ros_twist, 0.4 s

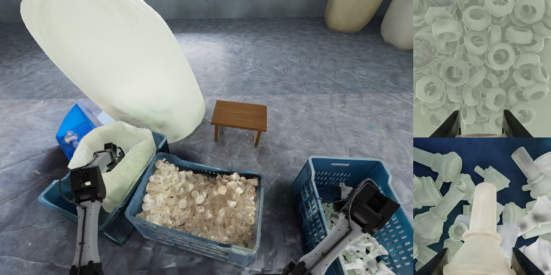R 332 -718 168, 29 -17 -94, -23 -97 11, 47. L 537 432 167, 15 0 -99, -25 -97 -3, 33. Camera -64 -54 1156, 67 0 -74, -1 -100 -1

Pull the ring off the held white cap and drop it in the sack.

right_twist: {linear: {x: 0.002, y: -0.014, z: -0.040}, angular: {x: -0.03, y: 0.06, z: -0.01}}
right_gripper: {position: 0.003}
left_twist: {linear: {x: -0.007, y: -0.005, z: -0.024}, angular: {x: -0.02, y: 0.04, z: 0.03}}
left_gripper: {position: 0.000}
